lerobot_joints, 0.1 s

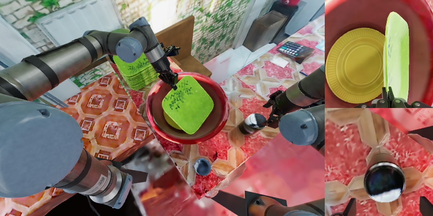R joints -65 -77 -126 -64 94 124, 390 -334 372, 1 9 -100, -99 17 0, 87. L joints -95 -102 -99 -85 61 29, 465 80 406, -27 -47 -84, -42 -73 54, 4. Camera 72 3 962, 43 18 -88, 20 -97 -10
{"right_j1.pos": -65.3, "right_j2.pos": -76.8, "right_j3.pos": -126.3, "right_j4.pos": -63.9, "right_j5.pos": 94.1, "right_j6.pos": 124.3, "right_grip.pos": 100, "left_j1.pos": -94.9, "left_j2.pos": -101.6, "left_j3.pos": -98.6, "left_j4.pos": -85.1, "left_j5.pos": 60.6, "left_j6.pos": 28.6, "left_grip.pos": 4}

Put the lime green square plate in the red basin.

{"right_j1.pos": -65.3, "right_j2.pos": -76.8, "right_j3.pos": -126.3, "right_j4.pos": -63.9, "right_j5.pos": 94.1, "right_j6.pos": 124.3, "right_grip.pos": 100, "left_j1.pos": -95.5, "left_j2.pos": -102.4, "left_j3.pos": -100.5, "left_j4.pos": -81.2, "left_j5.pos": 62.0, "left_j6.pos": 27.5, "left_grip.pos": 0}
